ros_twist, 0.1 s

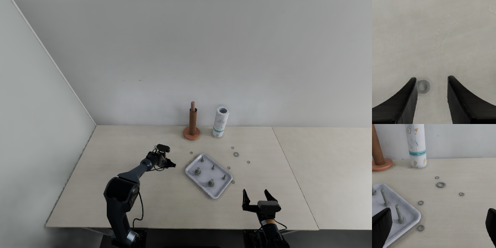R 180 -292 175, 97 -1 -24, -1 -100 -3, 100. L 394 174 57, 36 -11 -93, -29 -96 0, 32. Camera -61 43 952, 66 0 -75, 0 -100 0

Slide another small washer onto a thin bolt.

right_twist: {linear: {x: 0.000, y: 0.000, z: 0.000}, angular: {x: 0.00, y: 0.00, z: 0.00}}
right_gripper: {position: 0.100}
left_twist: {linear: {x: -0.004, y: 0.012, z: -0.049}, angular: {x: 0.00, y: 0.01, z: 0.03}}
left_gripper: {position: 0.033}
